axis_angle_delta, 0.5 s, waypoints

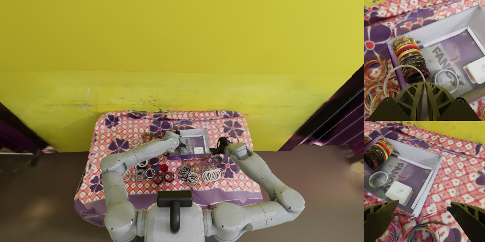R 477 -263 141, 56 32 -76, 48 -87 -1, 79. L 511 -6 118, 43 -15 -89, -34 -94 -1, 2. Camera -99 -5 1279, 56 -2 -83, -1 -100 3

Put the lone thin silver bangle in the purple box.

right position: 0.1 0.0 0.0; gripper: 7.9
left position: 6.9 -9.5 -5.1; rotation: -0.09 0.07 0.99 2.1; gripper: 0.0
